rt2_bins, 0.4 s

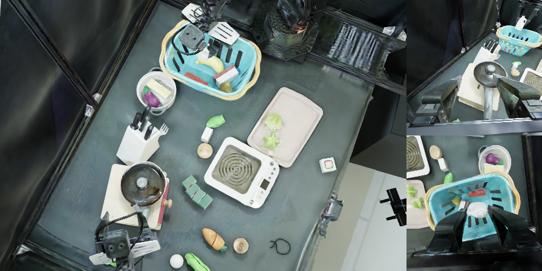R 168 -223 195, 9 34 -94, 98 -21 2, 40. L 165 247 222, 55 -75 -37, -80 -60 3, 62. Camera -47 257 1250, 11 -24 -96, -91 -41 0

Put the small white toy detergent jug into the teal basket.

0 131 121 85 128 128 128 255 128 128 128 128 128 128 0
